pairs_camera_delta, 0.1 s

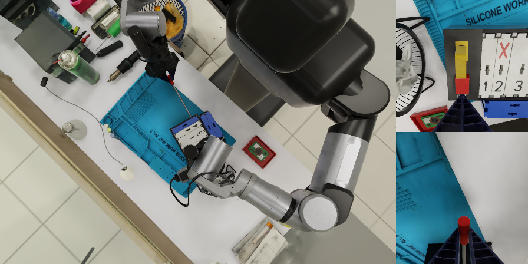R -108 -204 987, 14 32 94, 87 -49 4, 14. L 39 92 908, 0 8 100, -49 -87 7, 0. Camera 1051, 0 -8 -100

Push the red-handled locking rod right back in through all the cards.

R: position x=+1 y=+2 z=+0 rotation rx=-0.3 ry=+0.1 rz=-0.1 grip=-14 | L: position x=+0 y=+0 z=+0
